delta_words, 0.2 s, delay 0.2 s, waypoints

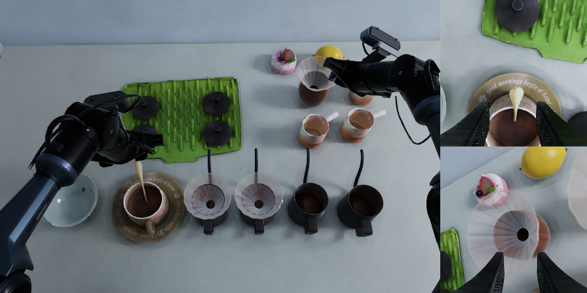R 240 712 519, -29 78 56, 87 46 -19, 27. L -218 700 332, -4 97 23, 98 0 18, 40. Camera 862, -4 90 44, 100 4 0

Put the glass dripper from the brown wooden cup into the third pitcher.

R right 9 up 2 away 13 tipaway 0 open 1 L right 0 tipaway 0 close 1
